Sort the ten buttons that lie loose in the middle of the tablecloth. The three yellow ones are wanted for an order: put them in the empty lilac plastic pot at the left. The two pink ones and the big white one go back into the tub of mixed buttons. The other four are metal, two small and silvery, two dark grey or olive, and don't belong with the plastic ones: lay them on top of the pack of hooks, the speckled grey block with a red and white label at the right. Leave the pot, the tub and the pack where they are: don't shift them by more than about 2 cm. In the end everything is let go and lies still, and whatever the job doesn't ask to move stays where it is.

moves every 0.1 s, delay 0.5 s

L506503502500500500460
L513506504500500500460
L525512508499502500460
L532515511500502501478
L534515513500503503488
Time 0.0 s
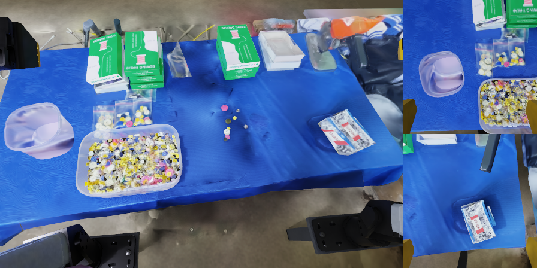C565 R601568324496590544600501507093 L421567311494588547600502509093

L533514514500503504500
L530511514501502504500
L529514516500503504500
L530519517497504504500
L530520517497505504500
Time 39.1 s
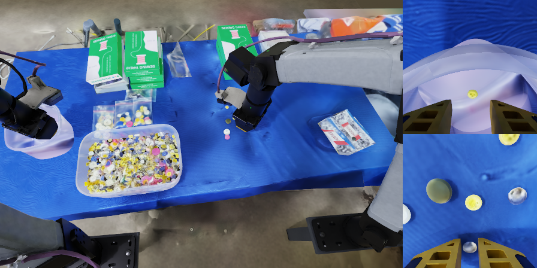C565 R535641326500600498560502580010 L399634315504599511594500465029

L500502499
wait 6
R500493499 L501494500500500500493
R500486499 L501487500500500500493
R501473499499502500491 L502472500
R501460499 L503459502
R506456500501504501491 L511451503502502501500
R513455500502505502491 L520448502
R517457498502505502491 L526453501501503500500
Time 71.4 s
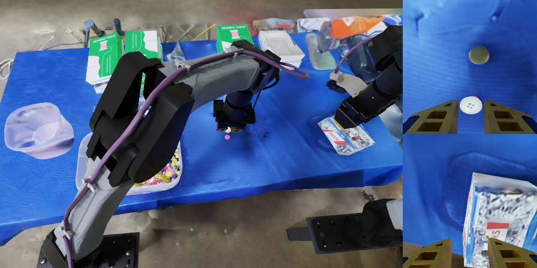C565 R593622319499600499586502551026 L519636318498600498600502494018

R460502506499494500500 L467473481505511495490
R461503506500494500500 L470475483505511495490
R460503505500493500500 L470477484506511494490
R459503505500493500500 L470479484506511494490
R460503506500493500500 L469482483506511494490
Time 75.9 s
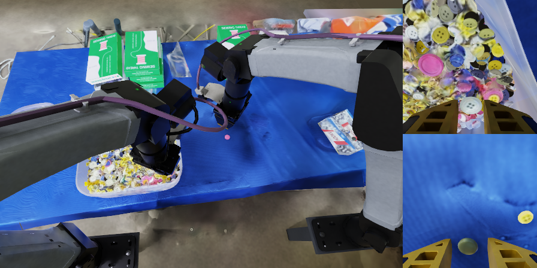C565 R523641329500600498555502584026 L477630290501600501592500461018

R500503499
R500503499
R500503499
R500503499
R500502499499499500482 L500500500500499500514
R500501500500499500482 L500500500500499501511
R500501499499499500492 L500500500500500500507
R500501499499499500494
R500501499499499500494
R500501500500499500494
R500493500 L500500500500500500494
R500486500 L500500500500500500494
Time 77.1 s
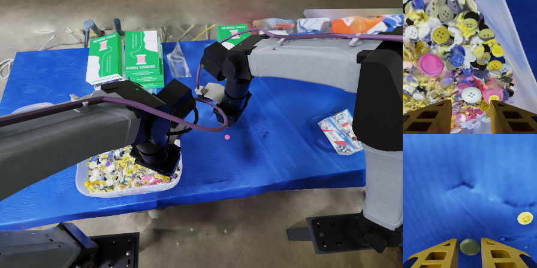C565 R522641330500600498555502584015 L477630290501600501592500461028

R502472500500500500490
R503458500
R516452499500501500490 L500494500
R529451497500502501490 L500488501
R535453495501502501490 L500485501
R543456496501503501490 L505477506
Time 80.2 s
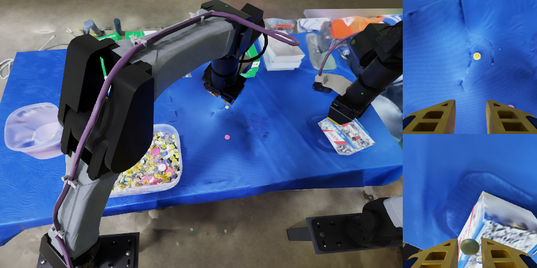C565 R597625322499600492573506568015 L519625340513598516581499441022

R506496502506496499490 L511520502501503500500
R505498501505497499490 L510523501
R505495502505498499490 L509522500
R505492503505499499490 L508524499500503501500
R505491503505499499490 L507524498499503501500
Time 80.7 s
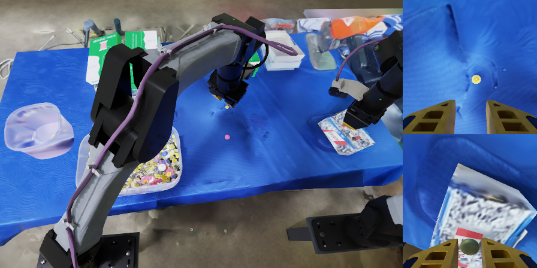C565 R605628321498600493573506569015 L520633342511599513579499439022

R505491503504499499490 L507524498499503501500
R505491502504499499490 L507523497499503502500
R505491503504499499490 L507522497499503502500
R505491503504499499490 L506523497499503502500
R503492502504500499490 L506523497499503502500
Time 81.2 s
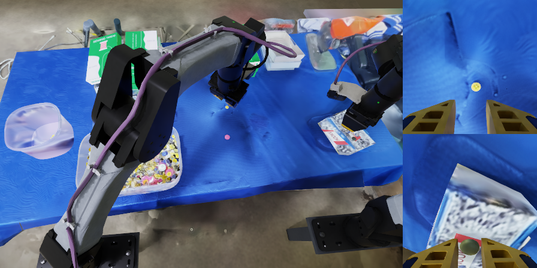C565 R605630320498600494571506570015 L521635343512598514579499439022

R501493500 L506523497499502502500
R500496499 L506522497499502501500
R500499498 L506523497
R500501498 L506521497499502502500
R500501498 L507518498
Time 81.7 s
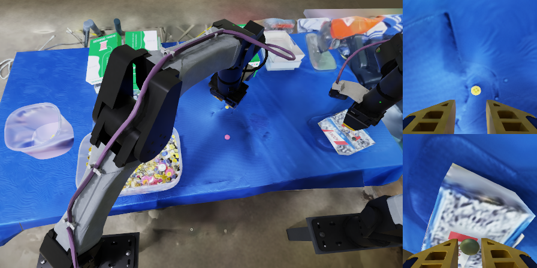C565 R606629321499600497571503570015 L521636343512598514579499438022

R500501498 L507517498
R500501498 L507517498
R500501498 L507516498
R500501498 L506514499
R500501498 L504507500
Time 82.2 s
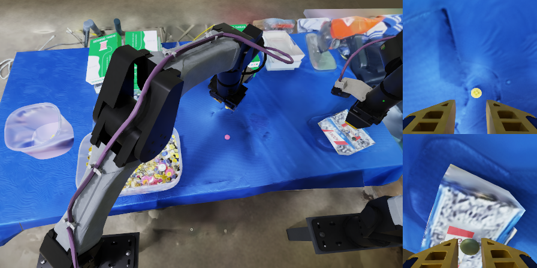C565 R606627322499600499571501570015 L521638343512598514579499438022

L502501503
L501501503
L501501503
hold
hold
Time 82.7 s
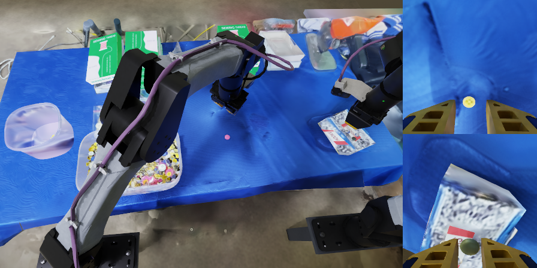C565 R606627322499600499571502570015 L523642342511599513578500437022

hold
hold
hold
hold
hold
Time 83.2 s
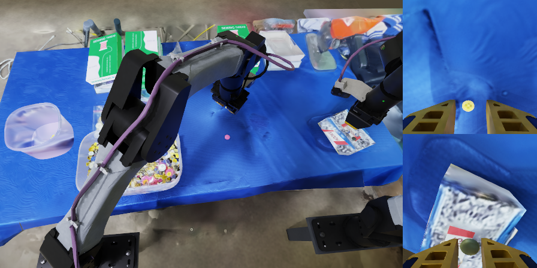C565 R606627321499600498571502570015 L523642343511598514578500437022

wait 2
R500500500499500500514 L499500499500500500484
R500500500499500500511 L499499500500500500484
R500500500500499500508 L499499499499500500493
L499499499
L499499499
L498499498
L498499498
L498499497
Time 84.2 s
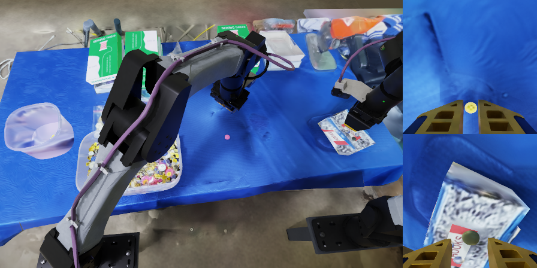C565 R606627321499600498571503570026 L524642343511598514578500437008

L498499498
L498499498
L499499499
L499499498
L499499498
L499499498
L499499498
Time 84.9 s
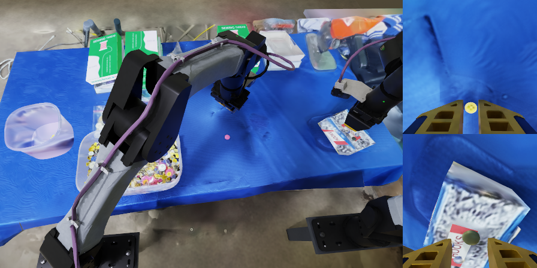C565 R606627321499600498571503571026 L524642343511598514578500437008

L499492498
L499484498
R499493501 L498470498500500500500
R498486501 L499457500502500499500
R487483500 L489453498
R477480500 L479450495502499498500
R473480499 L473448493502498498500
R466481498 L465448494503497497500
R462483498502504500500 L462452494504497497500
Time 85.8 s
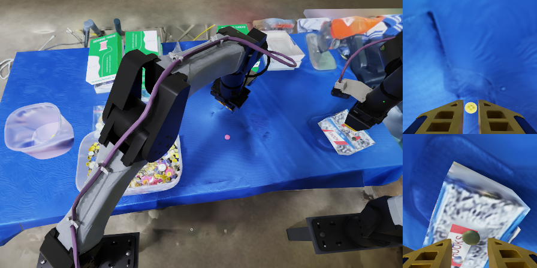C565 R606627321499600497571503571026 L523638343510599513577500437008

R458484498502504500500 L461461492503498498500
R456486498502505500500 L461468493503498497500
R456487499502506500500 L462471493503499497500
R457488499502506501500 L462473494504499496500
R457490499502507501500 L464472496505499495500
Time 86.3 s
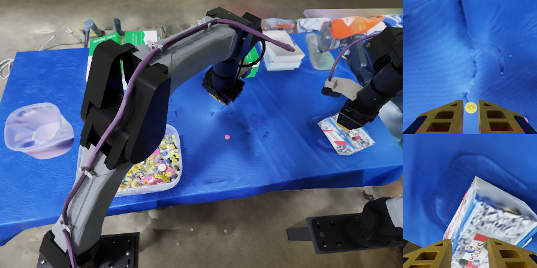C565 R595625320499600496567504574026 L513628340508599511579501439008

R457493498501507501500 L464473496506499495500
R456495498501506501500 L466475498507499495500
R455497498500506500500 L466477498507498495500
R455499498499506500500 L465478498507498495500
R456499499499506500500 L465478498507499495500
